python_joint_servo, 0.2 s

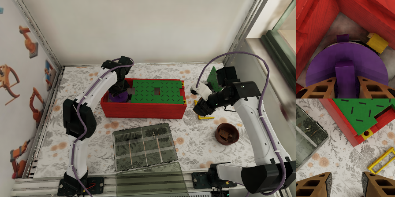R joints 4 75 81 -75 -21 -42, 265 -225 236, 30 38 -88, 77 -64 -1, 35. L joints -26 125 120 -76 -15 -54, 427 144 130, 23 15 -96, 51 -86 -1, 21. Camera -102 16 879, 54 -3 -84, -5 -100 1
right.servo_j([0.077, 1.309, 1.411, -1.310, -0.367, -0.729])
right.gripper.move(0.035)
left.servo_j([-0.451, 2.178, 2.087, -1.330, -0.259, -0.944])
left.gripper.move(0.021)

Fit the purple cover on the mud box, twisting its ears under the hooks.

right.gripper.move(0.036)
left.servo_j([-0.435, 2.117, 1.987, -1.238, -0.198, -0.669])
left.gripper.move(0.020)
